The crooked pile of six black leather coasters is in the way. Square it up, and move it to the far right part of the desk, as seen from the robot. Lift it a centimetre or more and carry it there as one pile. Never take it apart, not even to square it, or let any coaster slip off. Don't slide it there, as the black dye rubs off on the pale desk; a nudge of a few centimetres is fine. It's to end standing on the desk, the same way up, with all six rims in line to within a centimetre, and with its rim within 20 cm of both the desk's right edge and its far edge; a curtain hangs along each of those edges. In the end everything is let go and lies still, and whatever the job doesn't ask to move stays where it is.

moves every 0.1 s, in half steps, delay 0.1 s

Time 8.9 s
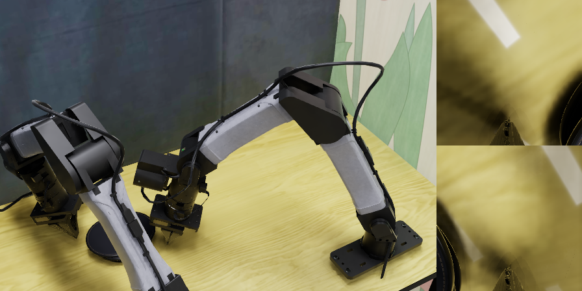C539 R472726442474597502596526488000 L421725447528596495595472490000

R506536500 L499534504
R500500500500500500500 L500500500500500500500
R500500500
hold
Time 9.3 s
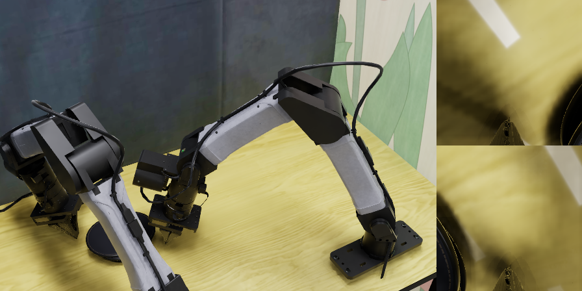C539 R471726442472596502595528488000 L421725447528596495595472490000

hold
R502504500
R504506499
R500506498 L504504501
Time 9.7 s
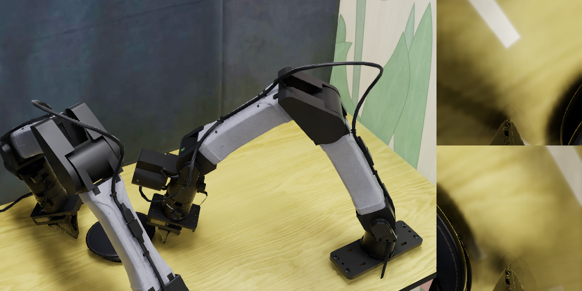C539 R471726442472596502595528488000 L421725447528596495595472490000

R497508497 L508504500503498503500
R490510498 L515504498
R486510498 L523504498502498500500
R484508498 L530504495
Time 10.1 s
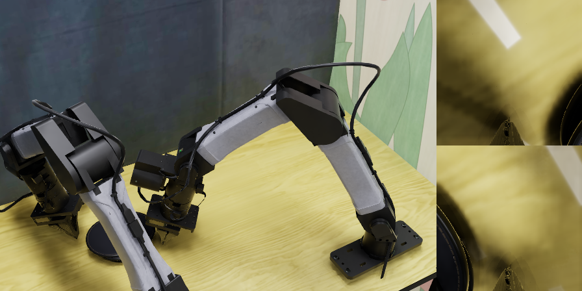C539 R470726442472596502595528488000 L422725447527596496595472489000

R484508498 L532502498
R486510498500500500500 L536506497
R488512497 L535500499
R488514497 L533496498500498498500
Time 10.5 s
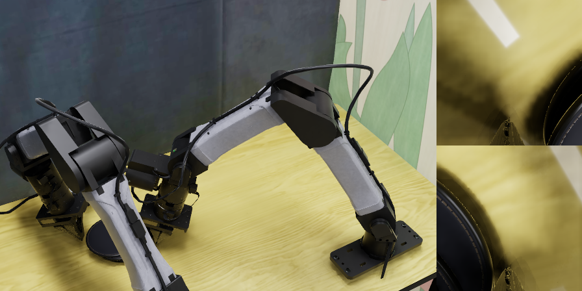C539 R466726442471596502595529488000 L425725446528596495595472489000

R484512498 L533490500
R482514499500500500500 L533494500
R482516499 L535492499
R473514499500500506500 L537494499503496497500
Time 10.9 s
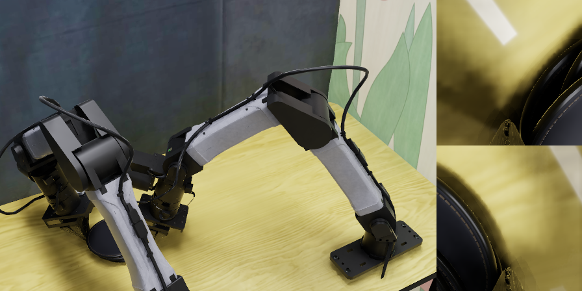C539 R464726442472596502595528488000 L428725445529596494595471489000

R463508501501500511500 L542498498501496494500
R448498503502500517500 L555496494499496487500
R431488505502500525500 L567494490496498483500
R418474506504500534500 L576490484494496476500
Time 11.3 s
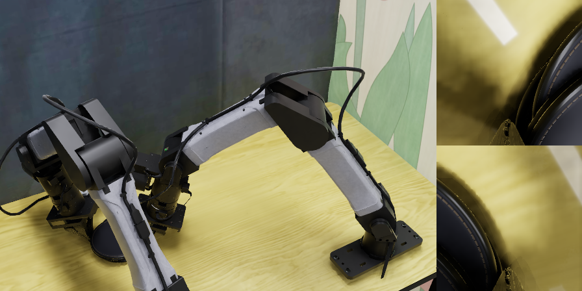C539 R463726442473596502595527488000 L430725445528596494595471489000

R403462508504500542500 L586488479491496469500
R403460508504500542500 L588486479491498469500
R403458508504500542500 L588484479492498467500
R424470507504500534500 L570486485494498474500
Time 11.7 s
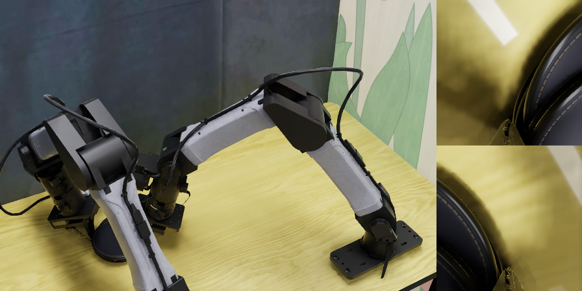C539 R463726442473596502596527488000 L431725445528596494595472490000

R439478505503500528500 L556486490497498481500
R451486504503500521500 L547488495498498485500
R454484503503500521500 L545488495498498485500
R462490503502500517500 L538488497499498487500
R471494501501500513500 L531488500501498490500
R477496500501500511500 L526488503502498492500
R482498499502500509500 L522488504503498495500
R488500499500500506500 L517488506
R492502498501500504500 L513488507505498497500
R498504500500500502500 L508488508504498499500
R502506499500500500500 L506488510506498501500
R502506499 L505488512506498501500
R502504499 L506488510
R502504499 L506488510
R500502498 L505488512506498501500
R500500500 L500500500500500500500
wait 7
R516500496500498498500 L486498507502498500500
R531498493 L472496513506498501500
R547494495503484497500 L458492512506486501500
R558488500505470497500 L453490505502476500500
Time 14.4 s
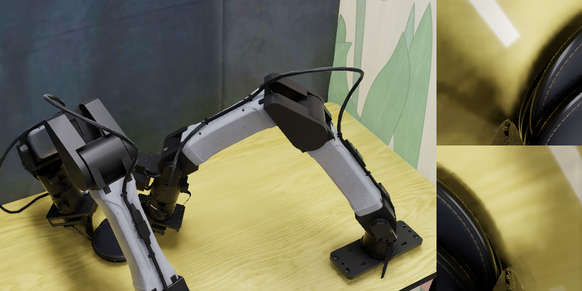C539 R463726442472596502595528488000 L429724446526596496596474490000

R557480521512440495500 L454486478502448499500
R547472541517416496500 L459482460502424499500
R522466566522394504500 L480482441505400497500
R507462584525380508500 L491474438508384502500
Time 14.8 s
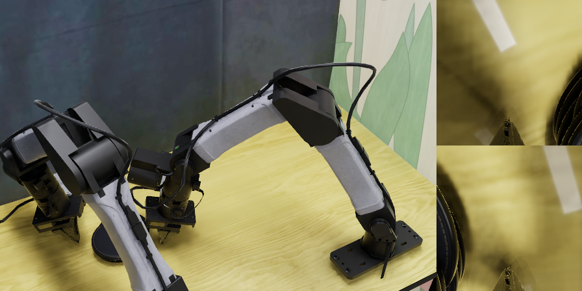C539 R470726444474597499595526516000 L423724441527596500595473513000

R484464587523370514500 L507470442512372509500
R461462581522364520500 L513474450514366512500
R438474567519366523500 L528484456512368511500
R439498553515372520500 L532490465512370509500
